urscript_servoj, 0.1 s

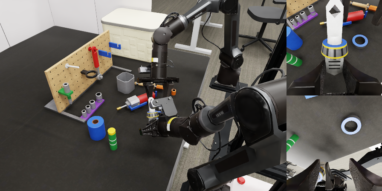R joints 46 109 -76 33 54 72, 224 41 124, -17 47 -87, -73 -65 -21, 56. L joints -44 71 -6 -22 -20 26, 199 144 94, 61 -44 -66, -68 -72 -14, 30. Camera 50 620 639, 29 -71 -64, -93 -38 1
servoj([0.7952, 1.9063, -1.3188, 0.5688, 0.9398, 1.2489]) # right
rq_move(113) # right
servoj([-0.7614, 1.2329, -0.1072, -0.3787, -0.3466, 0.4455]) # left
rq_move(180) # left

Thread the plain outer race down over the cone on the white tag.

servoj([0.9110, 1.9260, -1.3204, 0.3275, 0.9600, 1.3784]) # right
rq_move(61) # right
servoj([-0.5558, 1.3571, -0.1489, -0.2518, -0.3481, 0.3907]) # left
rq_move(255) # left
